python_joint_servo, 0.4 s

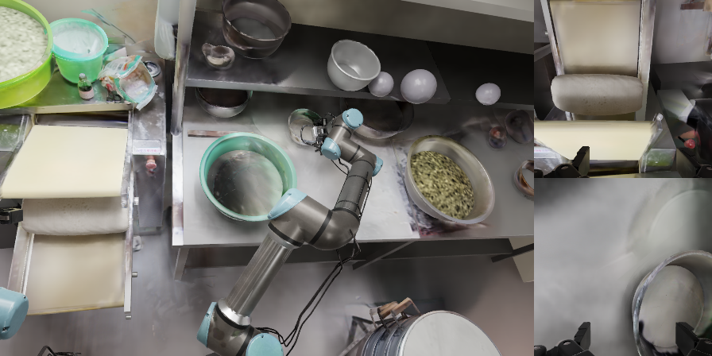R joints 53 -38 52 -116 -79 49, 809 -676 105, 30 3 -95, 95 9 30, 88. L joints 72 -125 112 -103 -82 -16, 380 357 413, 47 -1 -88, 1 100 0, 87. Camera -1 0 1341, 43 -29 -85, -13 -96 26
right.servo_j([0.933, -0.668, 0.900, -2.030, -1.371, 0.859])
right.gripper.move(0.088)
left.servo_j([1.253, -2.185, 1.950, -1.803, -1.431, -0.277])
left.gripper.move(0.087)

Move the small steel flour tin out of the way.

right.servo_j([0.934, -0.656, 0.892, -2.035, -1.371, 0.867])
